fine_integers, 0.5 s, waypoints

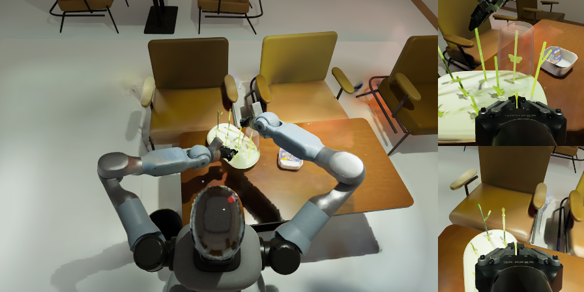R 680 -127 216, 64 27 -72, 39 -92 0, 4. L 552 -107 114, 48 -62 -62, -79 -62 1, 5. Camera -174 7 1234, 56 -1 -83, 0 -100 1
67973,-12728,21558,-27299,-5524,-11082,440,55243,-10711,11371,22716,-10952,10955,494

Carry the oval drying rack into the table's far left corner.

68638,-9646,21277,-26176,-7897,-10548,0,55768,-10179,11216,24039,-9159,11732,0
